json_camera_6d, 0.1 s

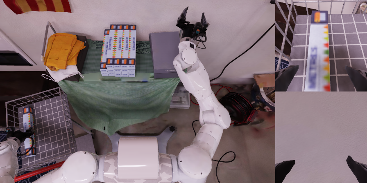R 273 -379 850, 25 -94 21, 94 29 20, 88. L -689 237 1075, -18 -26 95, 96 -26 11, 79. Camera 1024, 0 -38 -93
{"right": {"position": [0.273, -0.379, 0.850], "rotation": [0.248, -0.149, -0.957, 0.935, 0.294, 0.197], "gripper": 0.088}, "left": {"position": [-0.689, 0.237, 1.075], "rotation": [-0.217, -0.931, -0.292, 0.960, -0.258, 0.109], "gripper": 0.079}}

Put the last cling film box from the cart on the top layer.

{"right": {"position": [0.273, -0.379, 0.850], "rotation": [0.248, -0.149, -0.957, 0.935, 0.294, 0.197], "gripper": 0.088}, "left": {"position": [-0.689, 0.238, 1.079], "rotation": [-0.216, -0.932, -0.291, 0.962, -0.255, 0.102], "gripper": 0.080}}
